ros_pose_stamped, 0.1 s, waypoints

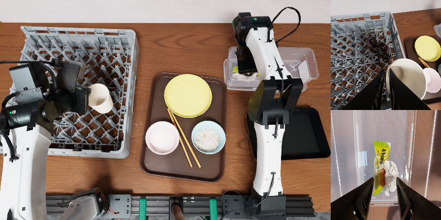R 498 -285 48, -4 -34 -94, -100 4 2, 47. L 327 272 215, 60 -21 -77, -24 -97 7, 10. Camera 63 34 791, 34 1 -94, 0 -100 -1
right_pose: {position: {x: 0.4984, y: -0.2849, z: 0.0478}, orientation: {x: 0.685, y: -0.707, z: 0.112, w: 0.134}}
right_gripper: {position: 0.0468}
left_pose: {position: {x: 0.3268, y: 0.2718, z: 0.2149}, orientation: {x: 0.935, y: -0.100, z: 0.331, w: 0.075}}
left_gripper: {position: 0.0095}

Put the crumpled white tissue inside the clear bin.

right_pose: {position: {x: 0.4973, y: -0.2840, z: 0.0965}, orientation: {x: 0.686, y: -0.707, z: 0.119, w: 0.127}}
right_gripper: {position: 0.0466}
left_pose: {position: {x: 0.3267, y: 0.2714, z: 0.2147}, orientation: {x: 0.935, y: -0.099, z: 0.331, w: 0.075}}
left_gripper: {position: 0.0000}
